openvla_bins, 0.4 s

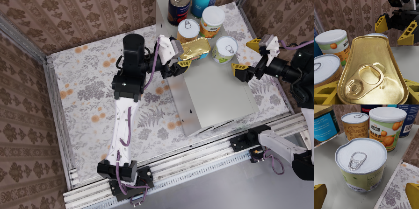R 284 -165 668, -74 -46 48, 61 -77 20, 93. L 88 -161 640, 92 -30 26, 35 92 -17, 52. Camera 1006, 0 -24 -97

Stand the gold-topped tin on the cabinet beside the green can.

128 128 128 128 128 128 255 128 128 128 128 128 128 32
